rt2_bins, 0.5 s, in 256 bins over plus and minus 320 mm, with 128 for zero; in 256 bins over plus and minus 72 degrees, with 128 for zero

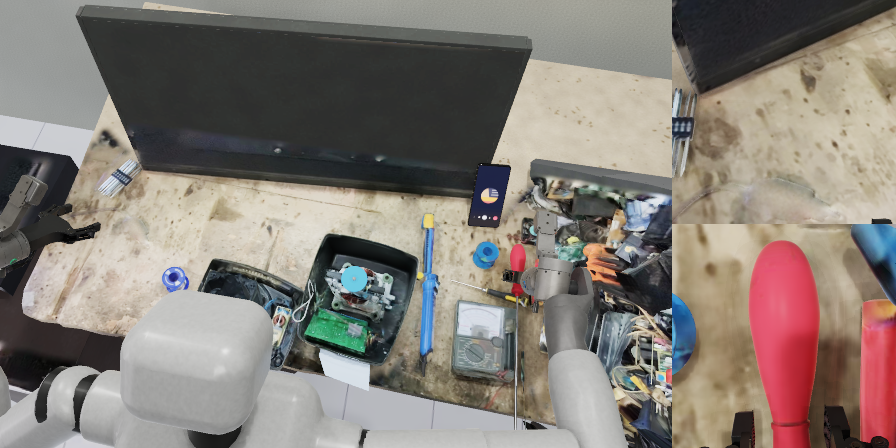R 482 -474 32, 42 1 -91, 2 -100 0, 35. L 363 436 189, 76 -31 -56, -37 -93 2, 72. Camera -110 -185 1237, 47 10 -88, 20 -98 0

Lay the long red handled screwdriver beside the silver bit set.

0 129 128 125 128 128 129 255 128 128 128 128 128 128 0
